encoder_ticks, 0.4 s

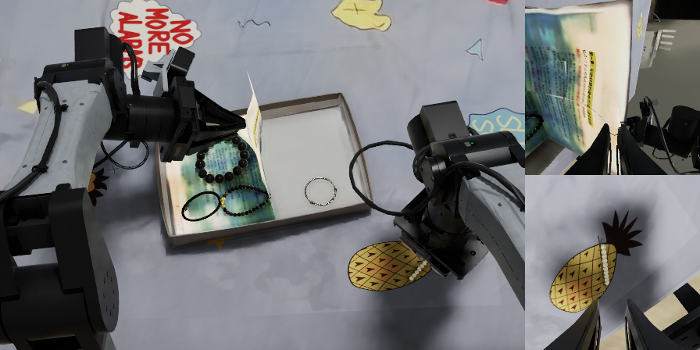R joints 8 86 60 -68 0 56, 230 -168 339, -6 -2 -100, -74 -67 6, 23. L joints 4 113 86 -57 65 -10, 394 79 411, 11 -90 -42, 11 -41 91, 8. Camera 0 18 1122, 41 3 -91, -3 -100 -5
2141,3022,2729,1277,2053,2686,23,2098,3338,3029,1395,2787,1937,8

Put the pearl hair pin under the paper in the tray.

2131,3014,2668,1375,2064,2626,24,2098,3338,3029,1395,2787,1937,3
